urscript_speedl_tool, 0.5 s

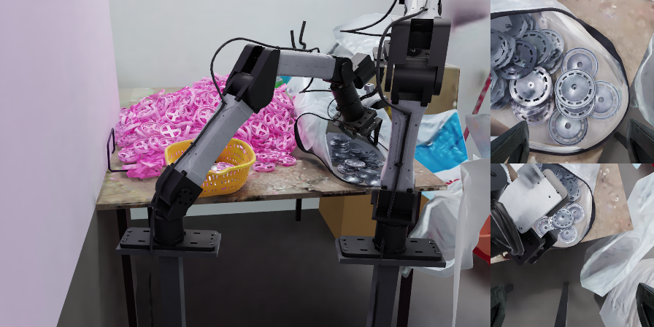R 369 247 1122, 4 90 44, 100 -1 -8, 98. L 322 428 1220, 44 84 30, 57 -1 -82, 71. Camera 554, 0 38 92, 100 -1 0

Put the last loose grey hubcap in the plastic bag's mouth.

halt
